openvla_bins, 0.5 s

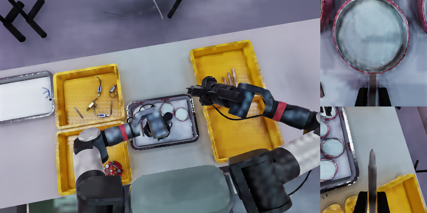R 173 -79 1018, -50 -23 84, 11 -97 -19, 9. L -16 126 1157, 0 25 97, 98 -17 4, 9. Camera 1168, -1 -26 -97

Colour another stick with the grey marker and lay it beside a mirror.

128 128 128 128 128 128 0 126 123 111 128 128 128 115
